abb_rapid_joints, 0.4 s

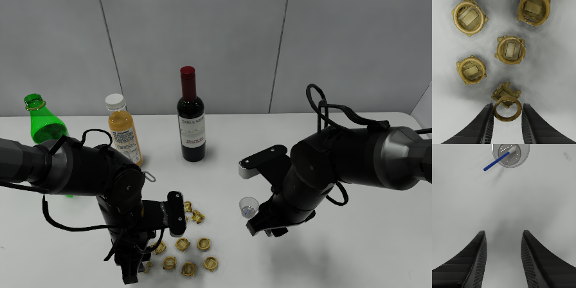R joints 33 99 -54 -3 39 2, 290 -131 90, 20 12 -97, 51 -86 0, 29. L joints -39 109 -59 2 44 39, 250 109 35, -3 2 -100, -98 -19 3, 24. Camera -8 -31 561, 72 1 -69, 1 -100 0
T_ROB_R: MoveAbsJ [33.3,98.9,-54.3,-2.8,38.9,2.2], vmax, fine, tool0;
T_ROB_R: g_MoveTo 28.7;
T_ROB_L: MoveAbsJ [-38.6,109.3,-58.5,2.3,44.0,38.8], vmax, fine, tool0;
T_ROB_L: g_MoveTo 24.1;

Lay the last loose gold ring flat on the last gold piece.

T_ROB_R: g_MoveTo 30.0;
T_ROB_L: MoveAbsJ [-38.5,109.9,-58.4,2.4,42.5,38.0], vmax, fine, tool0;
T_ROB_L: g_MoveTo 19.1;
